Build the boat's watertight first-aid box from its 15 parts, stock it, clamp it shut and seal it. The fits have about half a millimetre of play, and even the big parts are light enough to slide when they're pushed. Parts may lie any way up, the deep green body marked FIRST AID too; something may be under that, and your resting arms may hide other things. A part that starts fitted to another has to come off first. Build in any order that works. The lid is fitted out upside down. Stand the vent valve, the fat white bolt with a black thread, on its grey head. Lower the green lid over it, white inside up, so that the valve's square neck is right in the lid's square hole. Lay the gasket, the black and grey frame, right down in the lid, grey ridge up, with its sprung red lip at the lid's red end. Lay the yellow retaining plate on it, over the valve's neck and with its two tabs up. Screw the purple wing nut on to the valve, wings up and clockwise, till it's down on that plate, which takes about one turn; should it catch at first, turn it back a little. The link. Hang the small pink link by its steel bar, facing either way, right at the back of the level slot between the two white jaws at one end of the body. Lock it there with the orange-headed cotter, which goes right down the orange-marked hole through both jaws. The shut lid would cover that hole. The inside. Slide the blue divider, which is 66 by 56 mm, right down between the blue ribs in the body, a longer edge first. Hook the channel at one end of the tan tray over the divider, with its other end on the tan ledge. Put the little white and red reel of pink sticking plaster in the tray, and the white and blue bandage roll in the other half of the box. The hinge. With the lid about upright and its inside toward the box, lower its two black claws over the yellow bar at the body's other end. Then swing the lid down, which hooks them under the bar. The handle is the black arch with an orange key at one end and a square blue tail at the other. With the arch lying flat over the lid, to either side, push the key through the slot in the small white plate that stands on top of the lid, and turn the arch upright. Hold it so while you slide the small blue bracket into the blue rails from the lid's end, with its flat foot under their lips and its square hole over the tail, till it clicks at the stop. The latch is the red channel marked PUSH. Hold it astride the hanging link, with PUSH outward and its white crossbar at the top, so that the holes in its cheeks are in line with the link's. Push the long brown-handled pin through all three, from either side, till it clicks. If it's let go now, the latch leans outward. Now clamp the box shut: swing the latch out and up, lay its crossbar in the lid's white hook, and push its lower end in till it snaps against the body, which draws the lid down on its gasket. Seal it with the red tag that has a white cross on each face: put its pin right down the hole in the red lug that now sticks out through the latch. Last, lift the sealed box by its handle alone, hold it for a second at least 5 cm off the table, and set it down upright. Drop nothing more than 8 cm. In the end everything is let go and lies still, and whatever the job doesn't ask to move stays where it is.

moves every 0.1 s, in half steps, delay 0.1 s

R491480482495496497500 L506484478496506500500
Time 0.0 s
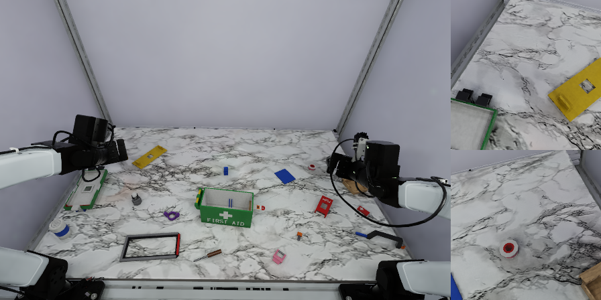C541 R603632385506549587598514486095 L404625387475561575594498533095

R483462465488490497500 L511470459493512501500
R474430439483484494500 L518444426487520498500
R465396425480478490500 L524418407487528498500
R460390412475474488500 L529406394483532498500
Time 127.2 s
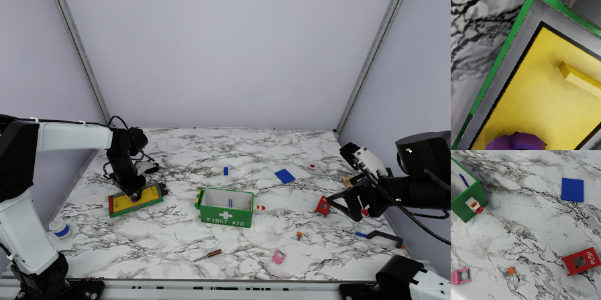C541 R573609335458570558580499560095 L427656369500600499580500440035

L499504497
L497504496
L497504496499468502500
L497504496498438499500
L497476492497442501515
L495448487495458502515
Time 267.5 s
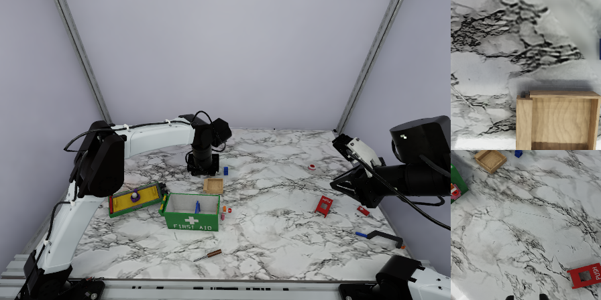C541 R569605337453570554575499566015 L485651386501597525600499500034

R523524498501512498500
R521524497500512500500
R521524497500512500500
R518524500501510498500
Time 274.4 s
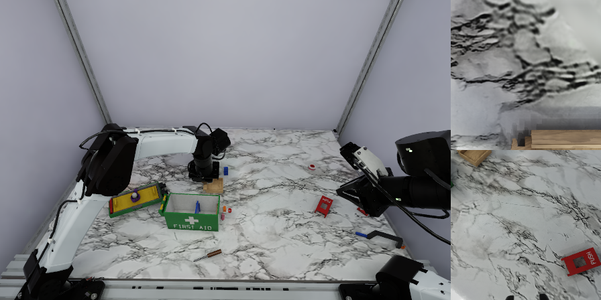C541 R573609336458570558580499560015 L485662389501597525600500498013

R414408545498490517500 L492396465493502501490
R401422544499490521500 L488390447491502500490
R400440541500490524500 L481386438491502500490
R403456536500492527500 L482380431492502498490
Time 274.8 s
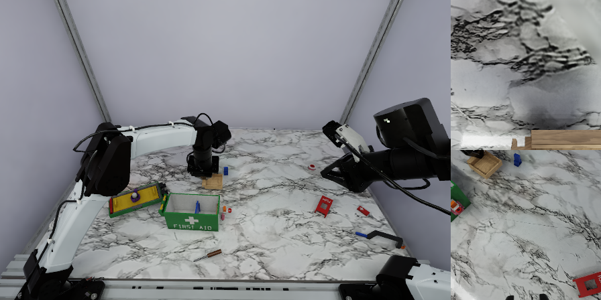C541 R561601342454571552578504563015 L484653386499598520600502497013

R431460524502494523500 L490400451
R426460520505494527500 L488410447495500496490
R418470518505492527500 L485420439493498497490
R403482518502488528500 L482418427490500497490
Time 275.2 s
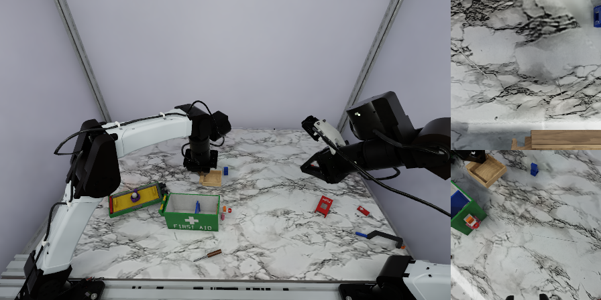C541 R550601346447570548575511565015 L483641379499599517600501495013

R422484516502490523500 L486426440493500497490
R424496510501492525500 L485430433491500496490
R422508505500492524500 L482436427489498495490
R409524501497490525500 L478438412487498496490
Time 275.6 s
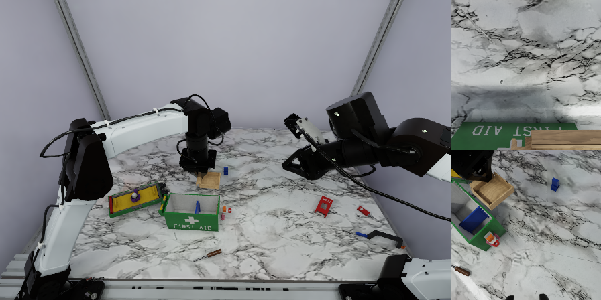C541 R540601348441567546572517568015 L482635372499599512600502494013

R428520503498492519500 L478450425488498497490
R431522500498492519500 L480476431490498497490
R434522495499492521500 L483504439490498497490
R423538490496490522500 L485524435488498497490
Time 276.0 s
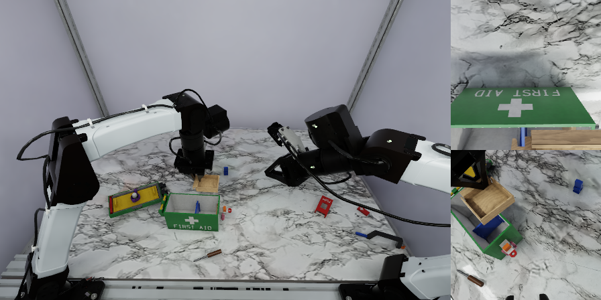C541 R530608348436565541568523569015 L481630362500600507600500493013

R440530491496492518500 L495512455494498495490
R440530491497492521500 L503506475500498491490
R440528491501492525500 L505506489504498491490
R434542486501490525500 L495516491503498495490
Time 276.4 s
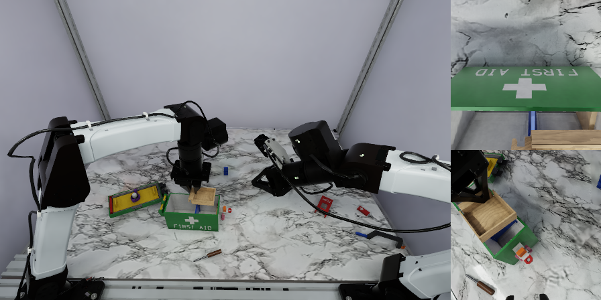C541 R523616347432563537565529570015 L479635356498600501600502492013

R435556482499490521500 L496508494503498495490
R441550485499492521500 L500496496503498493490
R448536488500494522500 L501486498503498493490
R456524490501494521500 L498486495503498493490
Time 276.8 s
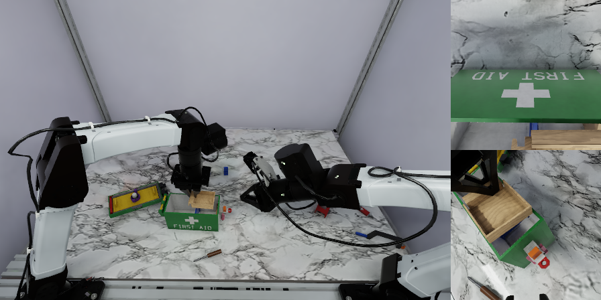C541 R516629344429562532562533571015 L479639355498600501600502493013

R464514492502494519500 L496486494503498495490
R470508492501494516500 L496486494504498495490
R476508491502494514500 L495484496503498495490
R481508489501494512500 L499488497
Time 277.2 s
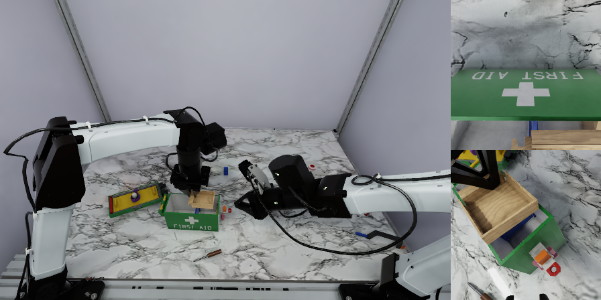C541 R512635344426559531559537572015 L478638355499600502600501493013

R484508488500494509500 L499496497
R484506488501496507500
R484506488501496507500 L500508500
R486510487499496506500 L500504500
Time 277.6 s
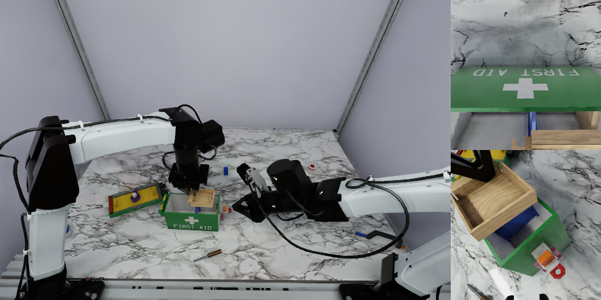C541 R510637343424558530558538572015 L478636355501600503600499493013

R491508491500496504500
R491500496502498505500
R492496494502496505500
R494494495501498507500
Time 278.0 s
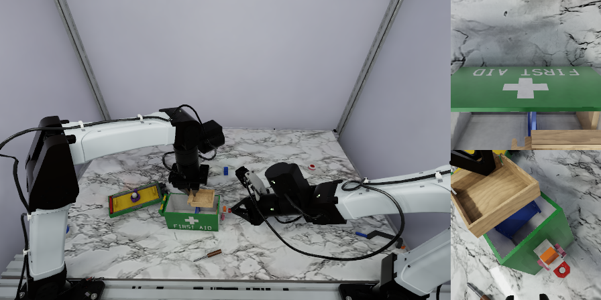C541 R510639342424558530558538572015 L478636355501600503600499493013

R494496495500498504500
R495496493
R494496495
R495496496
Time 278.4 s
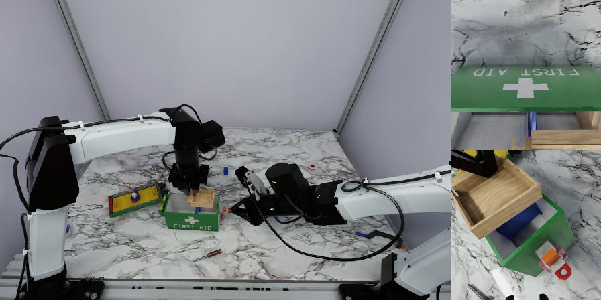C541 R510639342424557530557539572015 L478636355501600503600499493013

R497498496
hold
hold
hold
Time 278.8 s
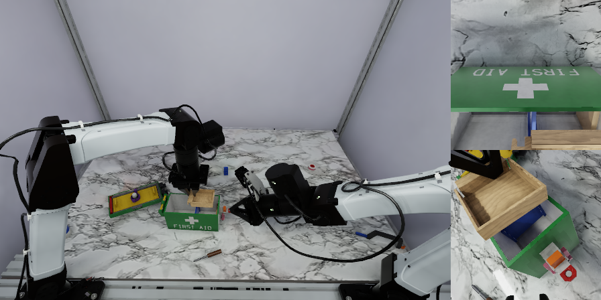C541 R509638342423556529556539573015 L478636355501600503600499493013

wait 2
L502516501
L504530500498500499490
L506540505
L505546509
L505536509
L506532505
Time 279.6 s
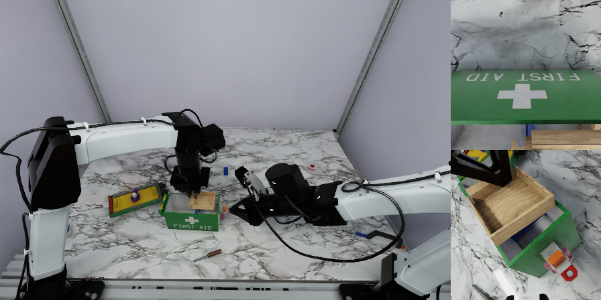C541 R509638342423556529556539573015 L479640355501600502600499493013

L504528502
L504530502502500501490
L504526502505500503490
L503522504510500503490
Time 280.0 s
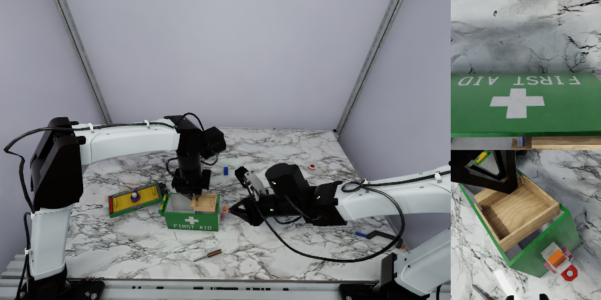C541 R509638342423556529556539573015 L480642355502600501600498493013

L502516505515500501490
L501512507517498502490
L501504507520498501490
L502492510521498497490
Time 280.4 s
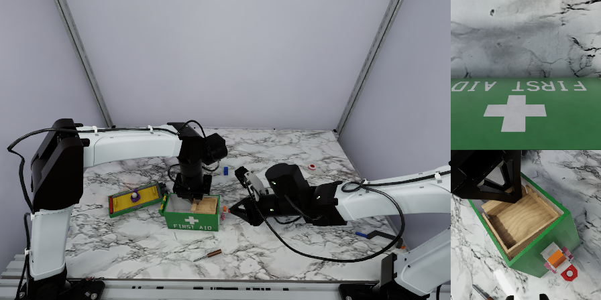C541 R509638342423556529556539573015 L480646354500600504600500493013

L501488507523498498490
L500480509524498496490
L501478507524498496490
L501480507522498495490
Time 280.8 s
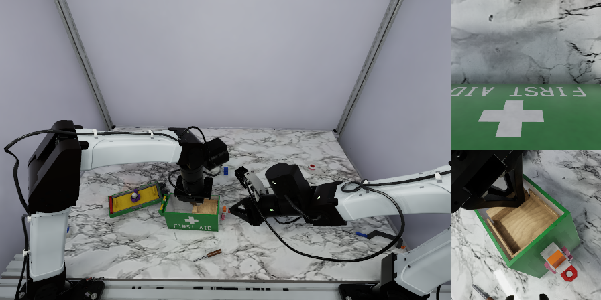C541 R509638342423556529556539573015 L480647354500599511600501493013

L501480507522498495490
L501482507522498495490
L500484504520498496490
L501486503520500496490
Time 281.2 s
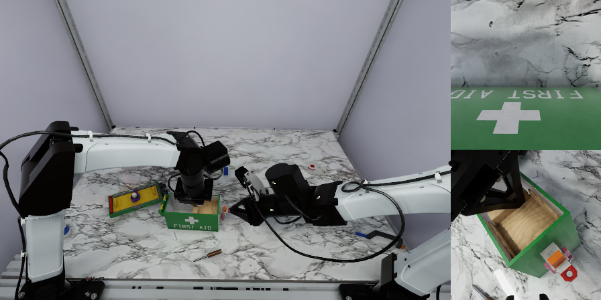C541 R509638342423556529556539573015 L481647354500598517600501493013

L499484502515500496490
L498484504512500497490
L498482504509498495490
L498482504509498495490
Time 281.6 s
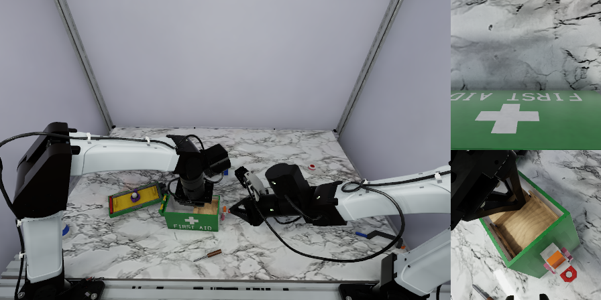C541 R509638342423556529556539573015 L481648354500598521600501493013

L498482504509498495490
L498482504508500497490
L498482504506500496490
L498488504
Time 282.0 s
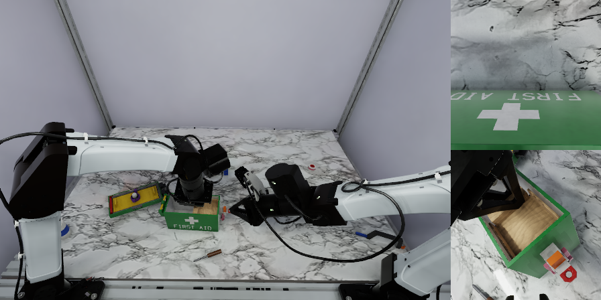C541 R509638342423556529556539573015 L481647354501597523600500493013

L498496504
hold
L499504502
L499504502
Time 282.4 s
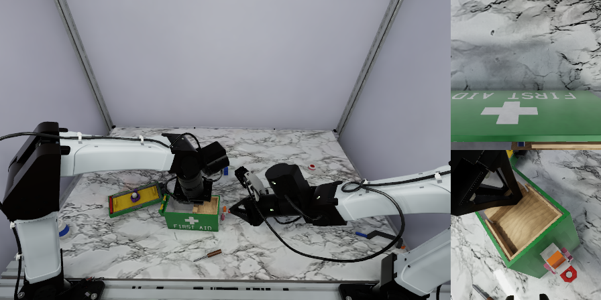C541 R509638342423556529556539573015 L481645354502597525600499493013

L497504501
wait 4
L503506499
L504510500
L504514500
L504518502
L499520502
L496520505
L496522505
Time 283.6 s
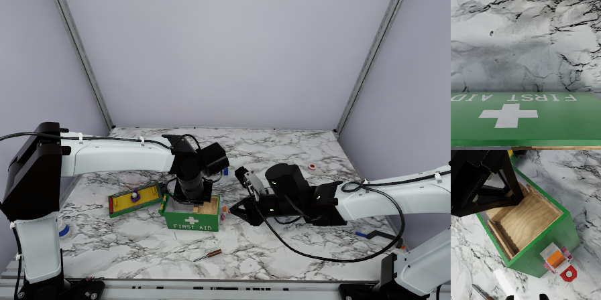C541 R509638342423556529556539573015 L481646354503597525600499493013

L498520504
L501520503
L501522503
L502524501
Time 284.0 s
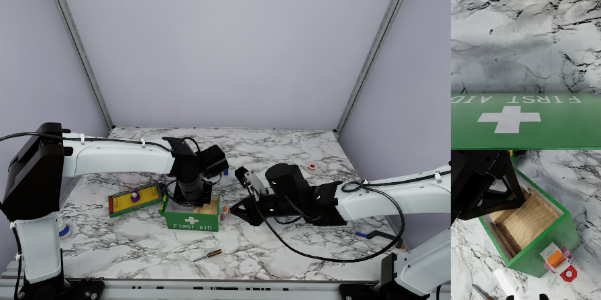C541 R509638342423556529556539573015 L481648354503597525600499493013

L500526500
L500522500
L500518500
L500514500
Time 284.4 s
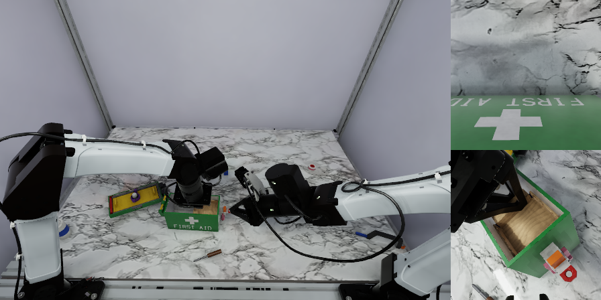C541 R509638342423556529556539573015 L481649354503597525600498493013

L500514500
L500514500
L500514500
L500514500
L500512500
L500506500
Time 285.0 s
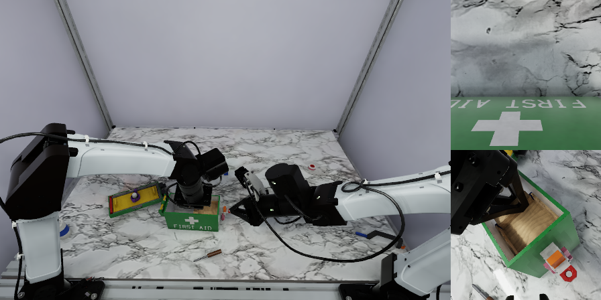C541 R509638342423556529556539573015 L481650354503597525600499493013

hold
hold
L500502500499500502515
L500502500499500502515
L500502500500500500514
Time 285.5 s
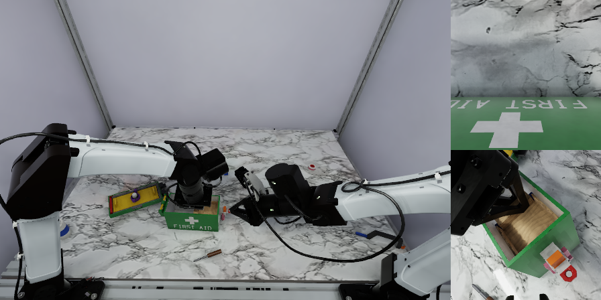C541 R509638342423556529556539573015 L481651354502597525600500493020

hold
L504502500
L504502500
L504502500
L504502500
L504502500
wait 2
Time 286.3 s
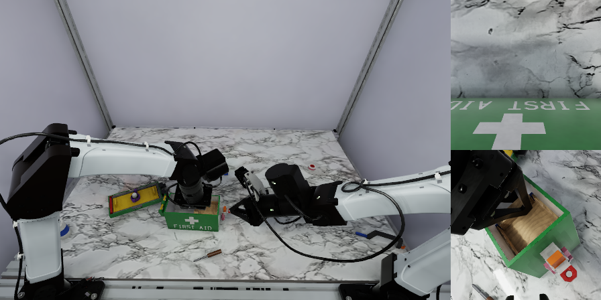C541 R509638342423556529556539573015 L481651354502597525600500493027

hold
hold
hold
hold
R524504520499506497537 L495490493498500504500
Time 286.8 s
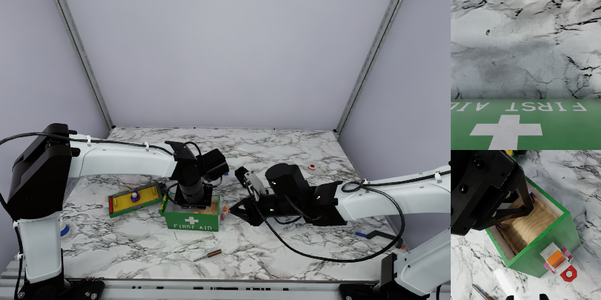C541 R509638342423556529556539573015 L481651354502597525600499493027

R548508539499512493537 L493478488
R547508536499512493523 L493478488
R561508545498514490500 L494470488
R565508545499514488500 L496464489
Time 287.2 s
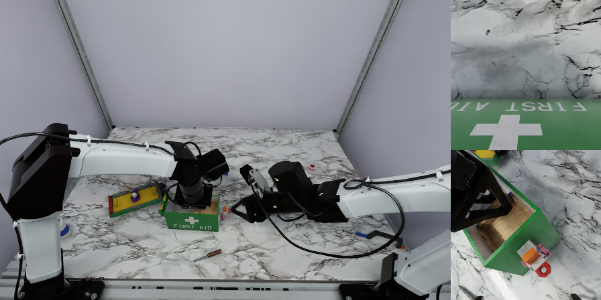C541 R514640346426559532561539569052 L481651354502597525600499493027

R577512552498516486500 L499456488500500500500
R562510541499512488500 L498458490
R561512534497510488500 L498462495
R563514535496510485500 L497464496
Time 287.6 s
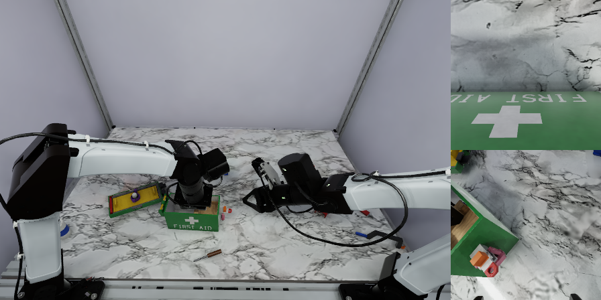C541 R523641353433563538569536562052 L481650353501597523600500492027

R577514548496514485500 L498464499
R562506541499512488500 L498464499
R559502539499510488500 L498464499
R558498541501510489500 L498466499
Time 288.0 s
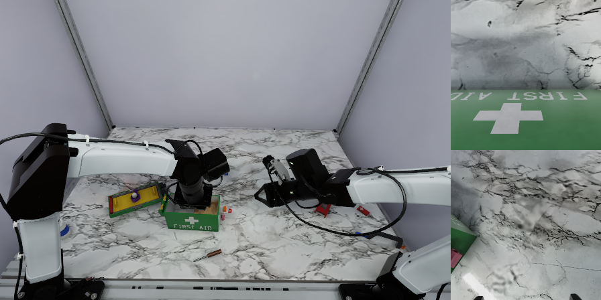C541 R534645360441569542577533554052 L481649353501597523600501492027

R570498553500514487500 L498472499
R555490551503512490500 L498478499
R553490552503512490500 L499484502
R554492555502512487500 L498494504
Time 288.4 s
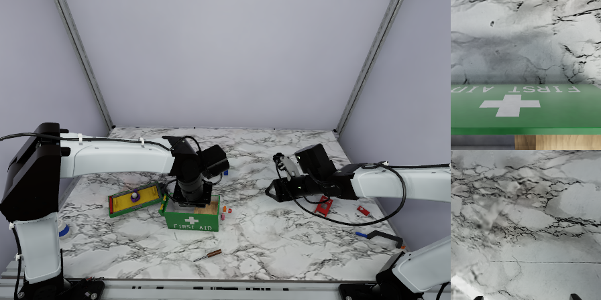C541 R543647365449573545583529547052 L481646352502597524600500493027

R569500564501516485500 L500500504
R556500554500512487500 L500502504
R557502552500512487500 L500502504
R562502552499514484500
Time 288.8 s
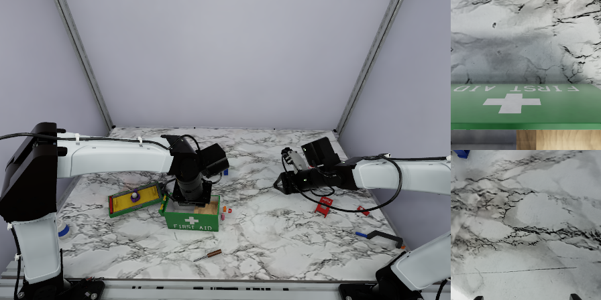C541 R552648372456576548588526540052 L480645352502597524600500493027

R574504564499518484500
R561500554500514487500
R562502552500512487500
R563502553499514484500
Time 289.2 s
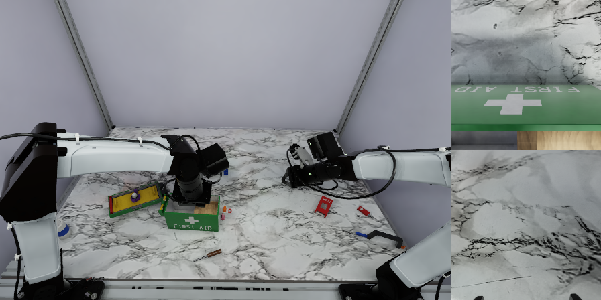C541 R561649379465580549593521531052 L480645352502597525600500493027

R575502565499516484500
R561500554500514487500
R564502551499514484500
R566502552499514484500
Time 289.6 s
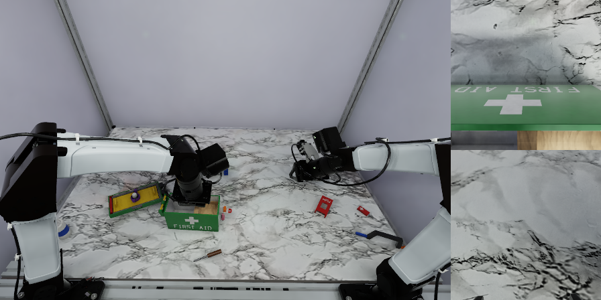C541 R570651386474582550596516523052 L480645352502597525600500493027

R579504562498518481500
R568502553499514484500
R568504548499514484500
R561502545498512486500
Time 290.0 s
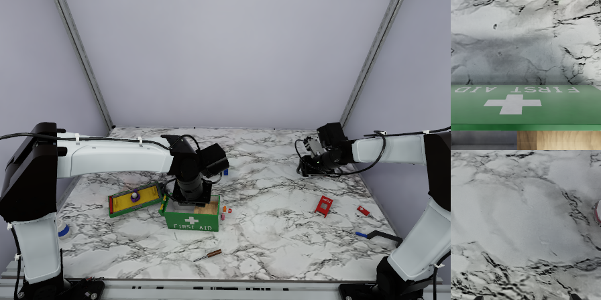C541 R579653393483585551598511515052 L480645352502597525600500493027

R565502549498514486500
R564500546498514486500
R550500535497510488500
R542498529499508488500
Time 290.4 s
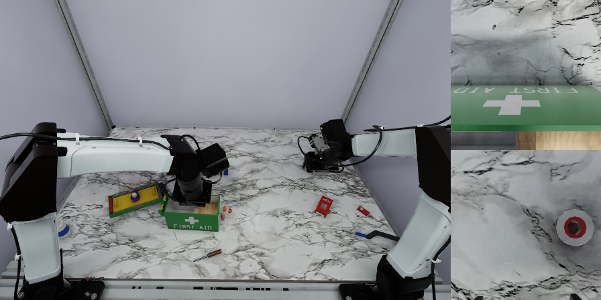C541 R587654399491586550599506508052 L481645352502597525600500493027

R537498524498506490500
R537498524500506491500
R535496524499506493500
R533496523499506493500
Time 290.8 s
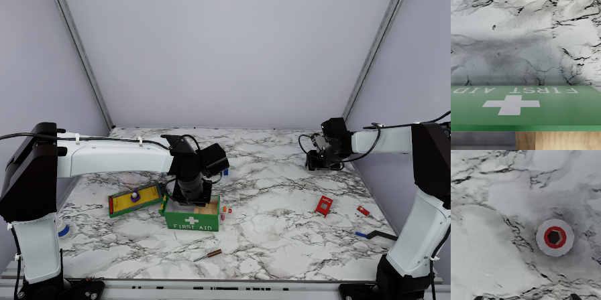C541 R590655401495587550600503505052 L481645353502597525600500493027

R532496522499506493500
R532496522500506491500
R529496518499504493500
R524494516499504493500
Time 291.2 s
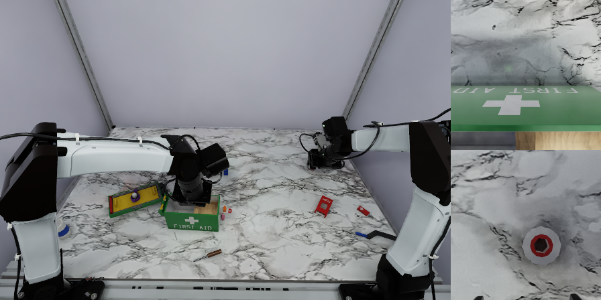C541 R593655403497587549600502503052 L481645353502597525600500493027

R521494512
R517494510
R517494510
R515494510
